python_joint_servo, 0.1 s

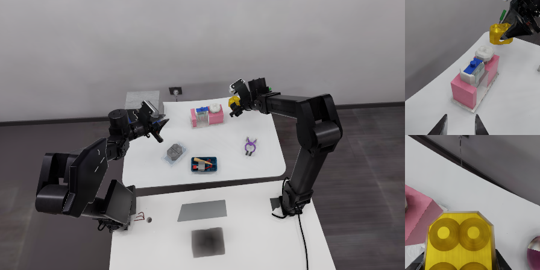R joints 12 107 60 -3 -11 -19, 444 -184 117, 56 32 -77, 54 -84 5, 52. L joints -10 84 32 26 40 20, 346 127 207, 54 -77 -35, -82 -57 0, 21. Camera -115 12 931, 46 -3 -89, -10 -100 -2
right.servo_j([0.212, 1.861, 1.049, -0.057, -0.189, -0.331])
right.gripper.move(0.052)
left.servo_j([-0.168, 1.470, 0.563, 0.460, 0.704, 0.350])
left.gripper.move(0.021)

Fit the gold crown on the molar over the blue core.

right.servo_j([0.300, 1.873, 1.337, -0.446, -0.264, -0.545])
right.gripper.move(0.011)
left.gripper.move(0.022)
